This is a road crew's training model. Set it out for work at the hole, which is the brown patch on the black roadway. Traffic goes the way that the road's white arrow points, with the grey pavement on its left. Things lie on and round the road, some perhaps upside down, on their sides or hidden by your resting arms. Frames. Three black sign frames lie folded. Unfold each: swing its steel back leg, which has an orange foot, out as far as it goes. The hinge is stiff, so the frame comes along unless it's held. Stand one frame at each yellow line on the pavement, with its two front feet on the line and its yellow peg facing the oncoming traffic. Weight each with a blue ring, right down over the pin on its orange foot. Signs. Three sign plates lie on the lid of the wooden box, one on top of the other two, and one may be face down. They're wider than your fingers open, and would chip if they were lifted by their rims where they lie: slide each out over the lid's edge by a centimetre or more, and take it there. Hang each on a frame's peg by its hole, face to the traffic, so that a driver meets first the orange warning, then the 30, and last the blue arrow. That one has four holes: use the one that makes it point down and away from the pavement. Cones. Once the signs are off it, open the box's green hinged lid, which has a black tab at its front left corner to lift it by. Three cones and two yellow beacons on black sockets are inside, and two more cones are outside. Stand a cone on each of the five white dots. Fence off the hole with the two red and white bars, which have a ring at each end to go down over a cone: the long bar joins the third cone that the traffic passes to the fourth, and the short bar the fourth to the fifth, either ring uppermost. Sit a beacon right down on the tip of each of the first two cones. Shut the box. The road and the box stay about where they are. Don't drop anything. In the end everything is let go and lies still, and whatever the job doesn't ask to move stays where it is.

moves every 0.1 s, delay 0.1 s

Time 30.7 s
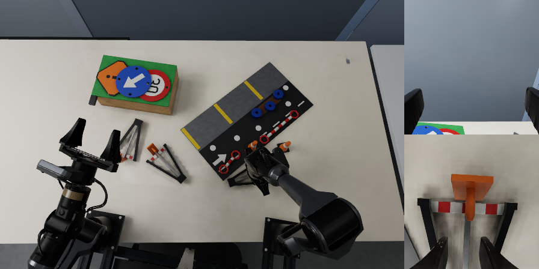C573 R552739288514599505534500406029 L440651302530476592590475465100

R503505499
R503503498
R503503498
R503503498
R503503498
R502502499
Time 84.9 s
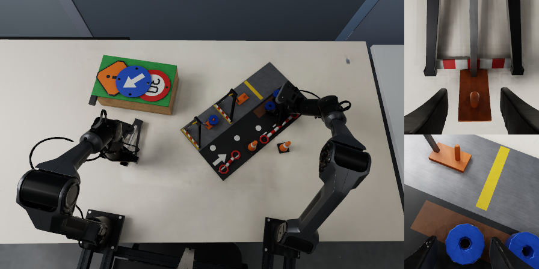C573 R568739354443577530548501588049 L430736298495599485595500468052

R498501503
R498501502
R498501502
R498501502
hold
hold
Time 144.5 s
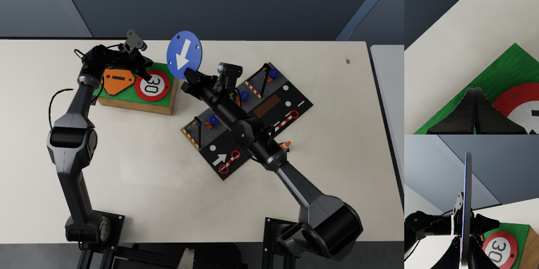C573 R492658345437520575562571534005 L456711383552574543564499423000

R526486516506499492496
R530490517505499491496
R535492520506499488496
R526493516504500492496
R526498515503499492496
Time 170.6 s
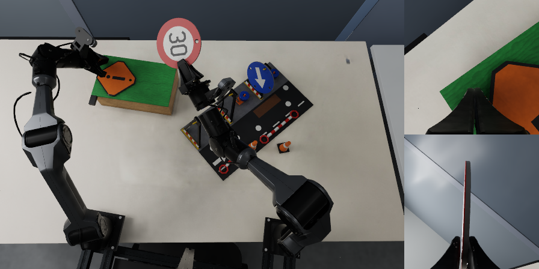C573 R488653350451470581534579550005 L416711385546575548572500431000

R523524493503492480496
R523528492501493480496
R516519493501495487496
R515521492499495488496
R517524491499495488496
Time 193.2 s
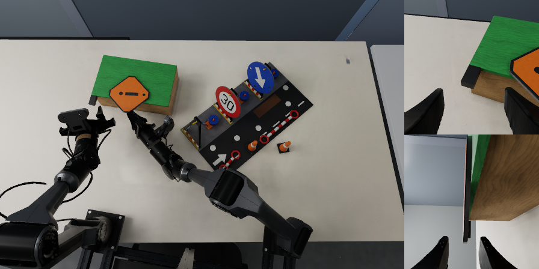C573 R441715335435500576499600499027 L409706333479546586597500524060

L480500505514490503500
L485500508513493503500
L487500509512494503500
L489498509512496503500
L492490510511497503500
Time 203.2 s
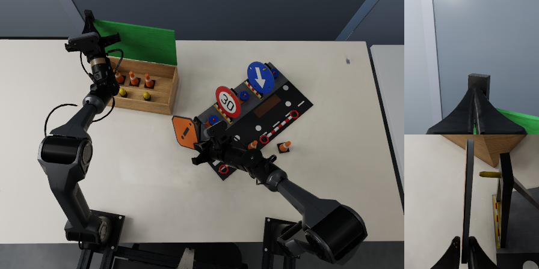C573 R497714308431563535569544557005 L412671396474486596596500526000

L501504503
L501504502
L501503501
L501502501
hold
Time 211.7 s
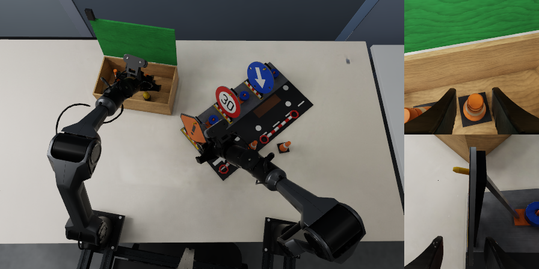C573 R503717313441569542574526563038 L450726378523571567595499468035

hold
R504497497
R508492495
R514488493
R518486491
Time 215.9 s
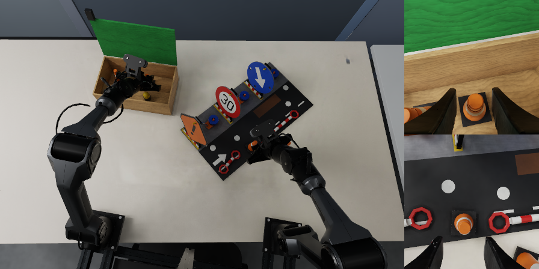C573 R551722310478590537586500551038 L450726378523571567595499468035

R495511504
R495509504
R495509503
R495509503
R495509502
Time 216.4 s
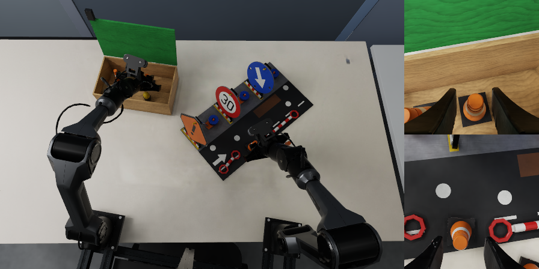C573 R551727313478590537587500550038 L450726378523571567595499468035

R494508502
R494508502
R495507502
R496505501
R496502499
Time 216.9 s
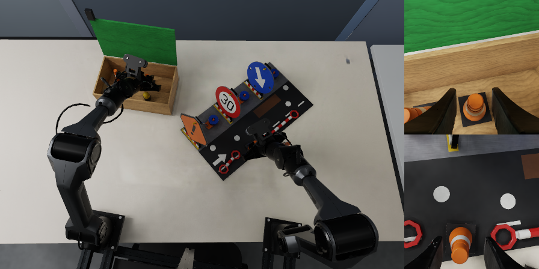C573 R550730315478590537587500550038 L450726378523571567595499468035

R497501498
R497501498
R497500499
R497500499
R497500499
R498500499
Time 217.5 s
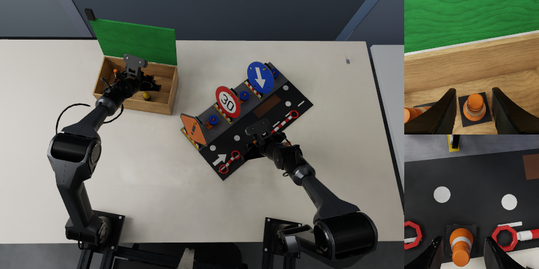C573 R549731315478590537586500550038 L450726378523571567595499468035

hold
hold
hold
R500500500500500501462 L500499500500500500465
R500500500500500501462 L500500500500500500465
R500500500500499500478 L500500500500500500481
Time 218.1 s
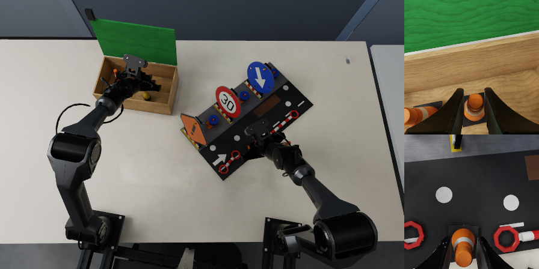C573 R549731315478590537586500551021 L450726378523571567595499468018

R500500500500500500482 L500500500500500501486
R501500500500500500482 L500500500500500500486
R501500500500500500482 L500499500500500500486
L502485499
L503470498
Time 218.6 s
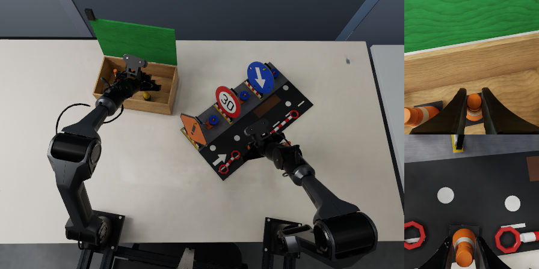C573 R548731314477590537586501551019 L450726378523571567595499468015

L503470498
L507461496502502499490
L510457493502503499490
L513456491502503499490
L518455489502503498490
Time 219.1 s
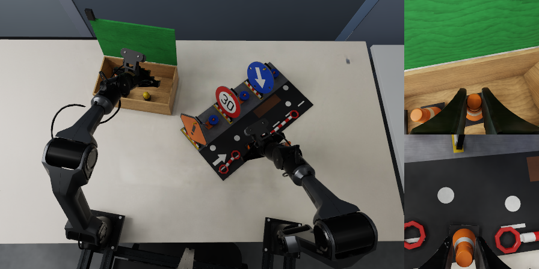C573 R548731314477590537586501551019 L451715377524571567595499467015

L522456488502504498490
L526457487501505498490
L519468491501504499490
L521470490501504499490
L525470489501504499490
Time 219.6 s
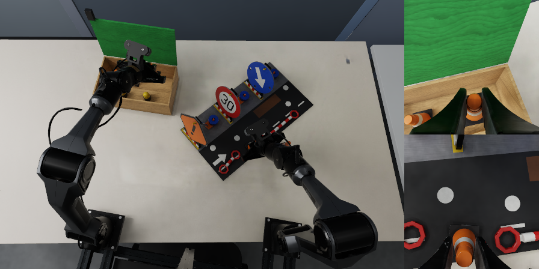C573 R549731314477590537586501551019 L459701374529569566593497463015

L532466488501504499490
L524472491501503500490
L525473490501504500490
L528474489501504500490
L534472487501504499490
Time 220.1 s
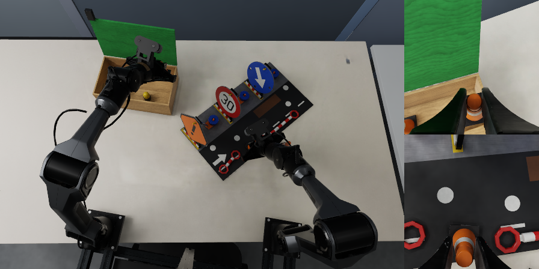C573 R549731314477590537586501551019 L470693371532569565591496458015

L527477489501503499490
R502491502 L527479489501503500490
R503481505 L530479488501503500490
R504473507500500499490 L535477487501504500490
R502475509 L527484489
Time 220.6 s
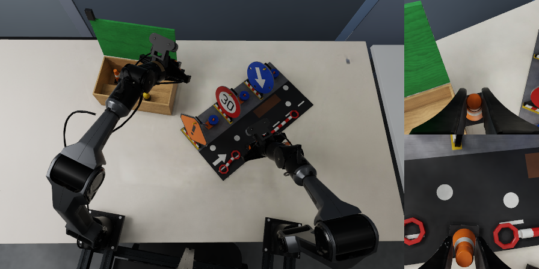C573 R549729314477591536586501551019 L483685367536568564589496454015

R507478518501501499490 L527489489
R513480525500503498490 L531492488499502500490
R516479532500503497490 L535490486499502500490
R512485523 L528492488
R513485525500502498490 L528493487500502501490
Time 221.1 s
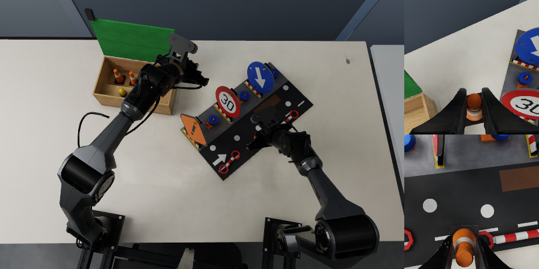C573 R553721322480591536587500549019 L497680362540568562586495450015

R516484529500502498490 L531494487
R520480536501503498490 L536494485500501500490
R514484527 L527496487
R514482525501502498490 L527497486
R516479527501502498490 L530498485500501500490
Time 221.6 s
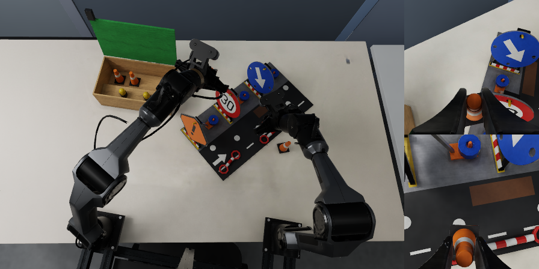C573 R559717332483591537589498546019 L509678356542568561585495448015

R519474533502503498490 L535499484
R515480525502502499490 L527499487
R514479523503502499490 L527502485
R515476525503502499490 L529504484
R518470530504503499490 L533505483500500500490
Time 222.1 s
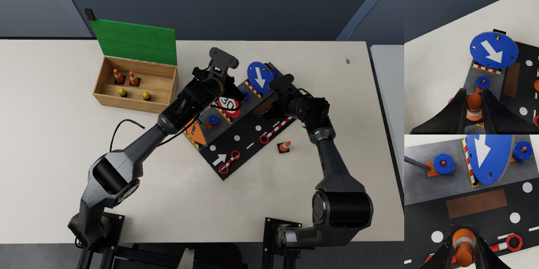C573 R565709343485591539591496542019 L523679350543568560584494447015

R513476523503503499490 L525504486
R514477523503503500490 L525507485
R515476526503503500490 L528509484
R519472531504504500490 L531512484501498499490
R513478523504503500490 L523509487
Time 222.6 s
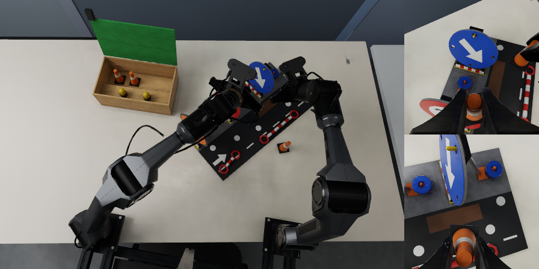C573 R572701354487589544592495538019 L535683344543567560584494446015

R513486523503502501490 L523513487
R514493527502502501490 L525515487
R517494533502502501490 L528519487502498500490
R512494524 L520513490
R510504520501501502490 L518518490
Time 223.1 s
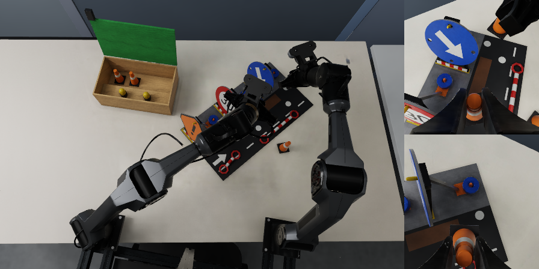C573 R578698364488588546594494535019 L545690339543567560585494447015

R509514521 L518522492
R511522525499500502490 L520527493502498500490
R508514519 L516520496
R507516516500500501490 L514522497
R506520514500499501490 L514524498503500500490
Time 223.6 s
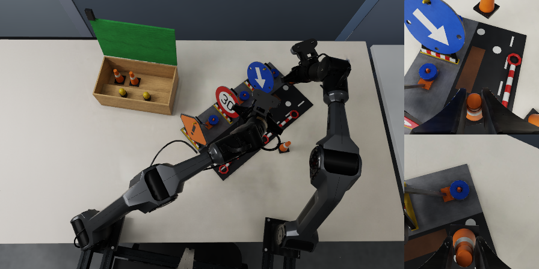C573 R583708372487589544594497534019 L553703334540568561586495449015

R507527516499499502490 L514530498
R505518513 L509525499
R504517511 L506526500500500502490
R503515511502500500490 L504524501500500503490
R502516510 L504522501
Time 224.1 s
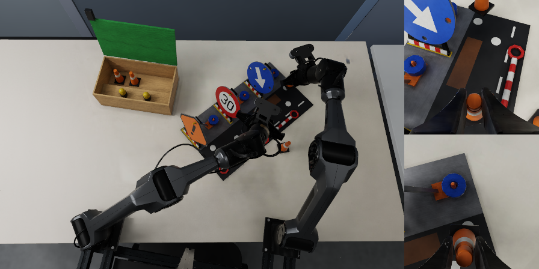C573 R586719375485591540594500535019 L556715334539568562586496450015

R502518507500500501490 L504518500500500502490
R501512506 L504511500
R501508505 L503508500
R500504506 L502506500501500501490
R500503505 L502505500
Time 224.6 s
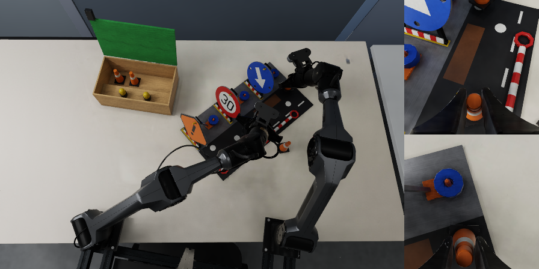C573 R586727376484591538593501536019 L557722334537570561586498450015

R499505504 L502507500
R499506504 L501506500500500501490
R500506504 L501505500
R500505504 L502504500
R500501503 L502501499
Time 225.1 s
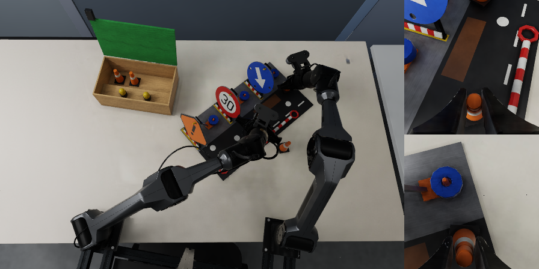C573 R586731376484591539593501536019 L557726334536571561587499450015

R499499503 L502499499
R499499502 L501499499
R499499502
R499499502
R499499502
R499499501
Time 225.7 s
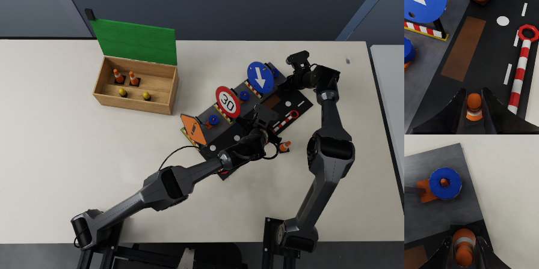C573 R586731377484590540593501536019 L557727334536571561587499450015

R499499501
R499499501
hold
hold
R499499501500500500521 L500499500500500500521
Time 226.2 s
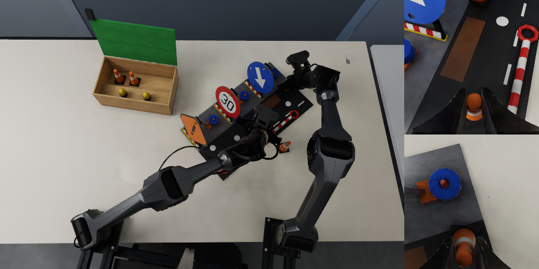C573 R586731377484590540593500535019 L557727334536571561586500450015

R500499501500500500521 L500499499500500500521
R500499500500500500515 L500499500500500500516
hold
L500497501
L500497501
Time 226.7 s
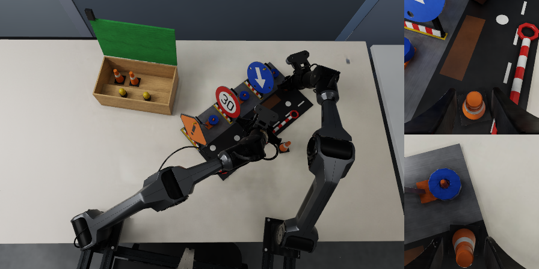C573 R586731377484590540593500535038 L557728334536571561586500450035

L500498501
L497491495
L495485490
L490475487
L487468486500499500500
L482464494499498500500
L477464502499496500500
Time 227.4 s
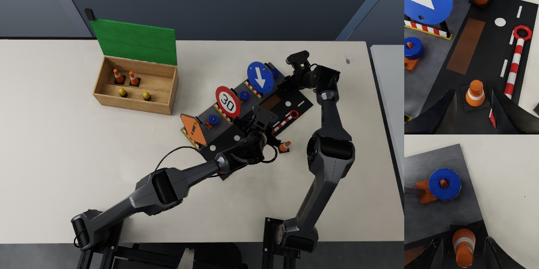C573 R586731377484590540593500535038 L554719330536571561587499450035

L474468505498495501500
L467474512497494503500
L463478517496493503500
L460481519496493503500
L459485521496492503500
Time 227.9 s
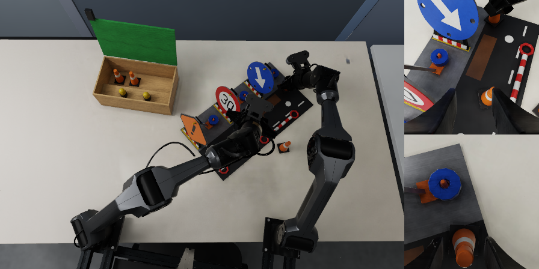C573 R586731377484590540593500535038 L545704333533571562589497455035

L458488522496492503500
L458490522496492503500
L469496515496494503500
L469498515496494503500
L466499517496494503500
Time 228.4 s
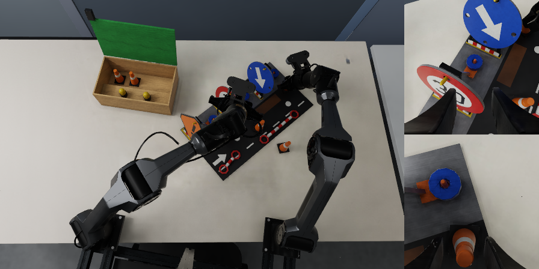C573 R586731377484590540593501535038 L531697341526574563593498464035

L460497521496492502500
L469499516497494502500
L468501516497494502500
L465503516496493502500
L459503519496492502500
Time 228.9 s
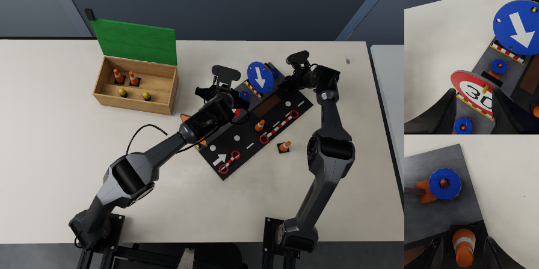C573 R586731377484590540593501535038 L520695348520575563596498472035

L467503515496494502500
L467504515497494502500
L464505515496493502500
L458506517496492502500
L467505513497494502500
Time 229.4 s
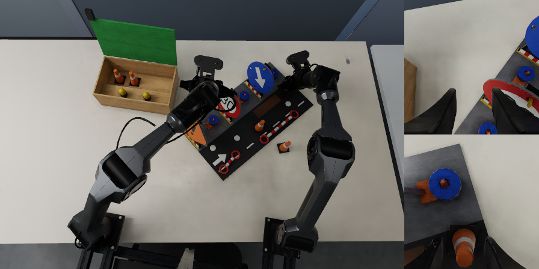C573 R586731377484590540593501535038 L508695355514577562598498480035

R501493497 L467506512497493502500
R502486493 L465507513496493501500
R503480491 L458508516496492501500
R503485492 L466506512497493501500
R504488486499498499500 L466507511497493501500
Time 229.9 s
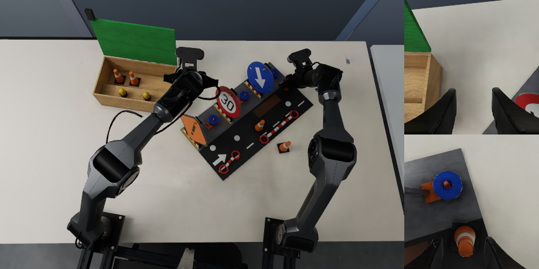C573 R586726376484590541593500536038 L493696362506579561600499491035

R504489479498496499500 L464508511497493501500
R504487474497495499500 L459509512496492501500
R503490481498497499500 L468507510497494501500
R502491475498495499500 L467508510497494501500
R501491467497493498500 L464510509497493501500
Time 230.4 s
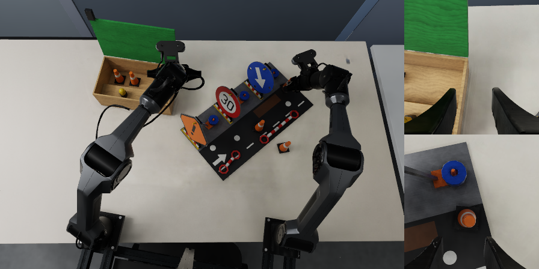C573 R588720370484591539592499540038 L479697367500580560600499501035

R501489459496490498500 L459512510497492501500
R501492470497493498500 L467510508497494500500
R500493468497493498500 L468509508498494499500
R498495463497492499500 L466509508498494499500
R498494455496490498500 L460511510498493500500
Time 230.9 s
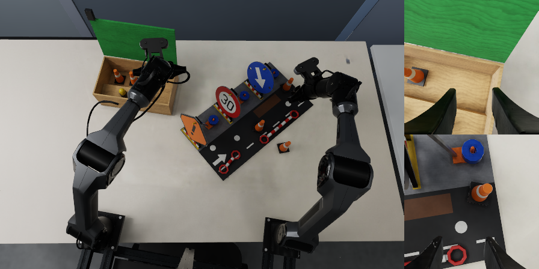C573 R588715357483592535587498549038 L466700371494582557599500510035

R499496467497492499500 L468509508498494500500
R497498466497492499500 L468511507498494500500
R496500461497491499500 L466514506498494500500
R494501454496490499500 L460517506498493500500
R496501466497492499500 L468514505498495500500
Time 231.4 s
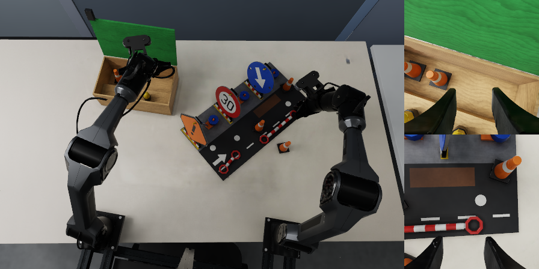C573 R587712342481594530580497559038 L452704374489583555598501519035

R495504466498492500500 L468514505498494499500
R493507462498491500500 L465515505499494499500
R492509455497490500500 L460519505498493499500
R495507469498493499500 L469517503498495499500
R495510473499494499500 L472516502498495499500
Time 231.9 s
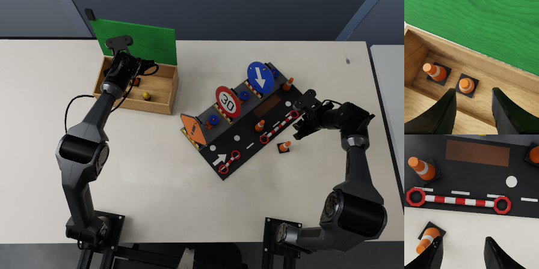C573 R584712327478595524572499569038 L438708376484584553596501528035

R495513475499494500500 L475518501498496499500
R495514474499494500500 L475519501498496499500
R495513478499495500500 L476518501498496500500
R497510484500496500500 L482516501498497500500
R498510488 L486516500
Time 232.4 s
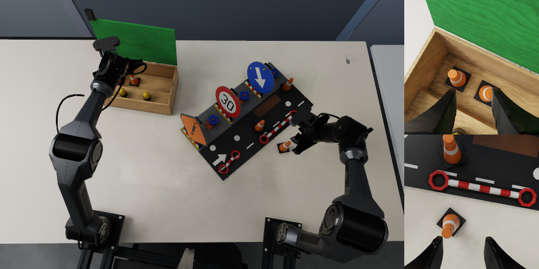C573 R582716317477595521566500575038 L429711376482584551594500534035

R498510490 L487516500
R498510491500499500500 L487516500498498500500
R499510492 L487515500
R499510493500498500500 L488515500
R499510493 L488515500498499500500
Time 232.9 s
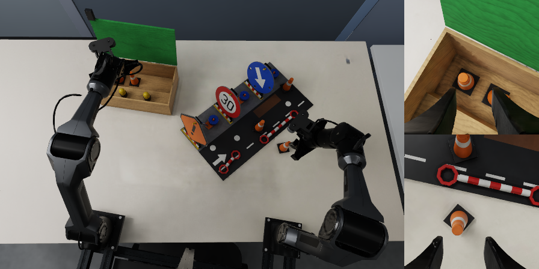C573 R581719314476595520564500577038 L425713377481584551594500535035

R499509493 L489514500
R499507494 L492513499
R499505496 L494512499
R500504497 L496511499
R500504498 L497510499
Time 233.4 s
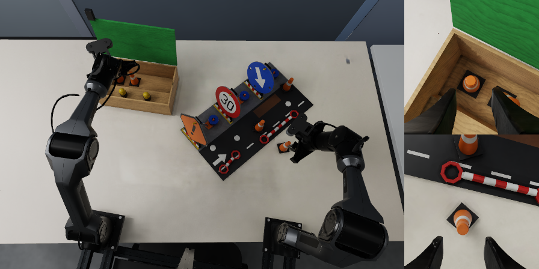C573 R581720312476595520563500577038 L422714377481584551593500536035

R500503498 L497511499
R500504497 L497511499
R500503498 L497509499
R500502499 L498506499
L499502499
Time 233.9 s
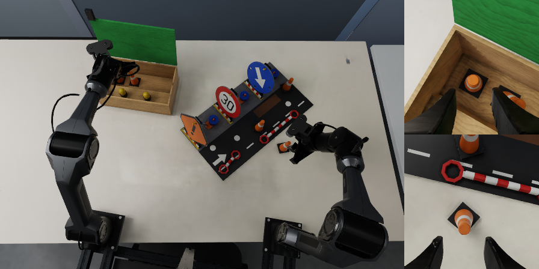C573 R581721312476595520563500577038 L422717377480585549593501536035

hold
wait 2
R497507501499499500500
R495515503
R494519504 L498507505501499500500
R493520504 L497512509
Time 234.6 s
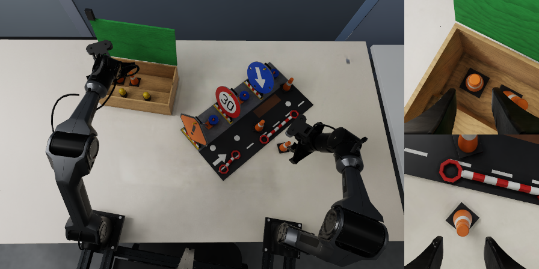C573 R581723312476595520564500577038 L421717377481585549593501536035

R493517503 L496516511
R495511502 L497511509
R496510502 L497506509
R496509502 L498503509
R495510501 L497502510
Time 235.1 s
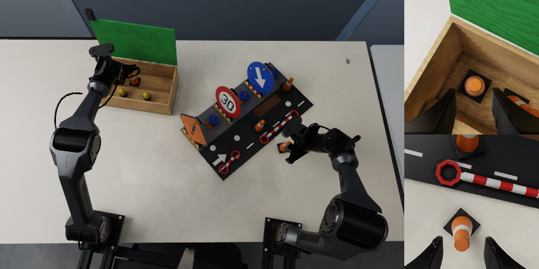C573 R580728313476595520564499577038 L421724378481586548593501536035

R495509501 L497503509
R495509501 L497503509
R495509501 L497503509
R495509500 L497502509
R496507500 L497500507
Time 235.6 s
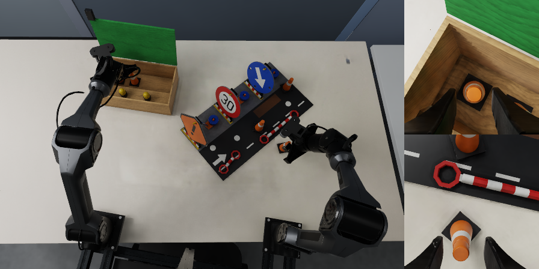C573 R579731314476595520564499577038 L420727380481586548593500536035

R496505500 L498497506
R497504499 L498496505
R497503499 L498495505
R497503499 L498495504
R497503499 L499495504
R497503499 L499496503
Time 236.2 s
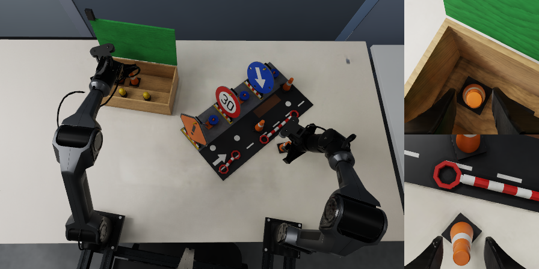C573 R579732314476595520564500577038 L420727381481585549593500536035

R498502500 L499498502
hold
hold
hold
hold
R500500500500500500461 L500500500500500499465
